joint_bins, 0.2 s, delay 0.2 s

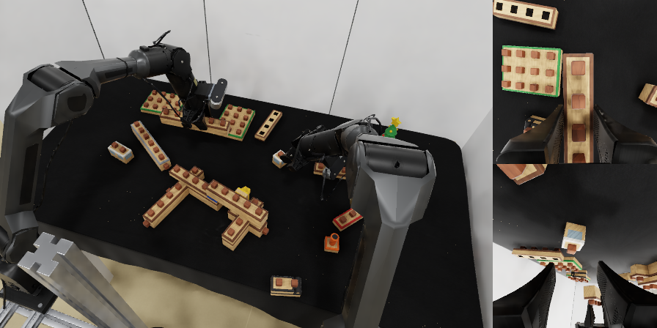R joints 11 123 -77 60 38 67, 451 -117 82, 30 60 -74, -94 30 -14, 47. L joints -19 125 -103 -7 57 71, 464 130 106, 18 -19 -97, -98 -9 -16, 31. Camera -133 -193 736, 60 20 -77, 32 -95 0

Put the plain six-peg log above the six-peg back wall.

130 128 126 123 129 115 120 131 110 149 139 115 112 0
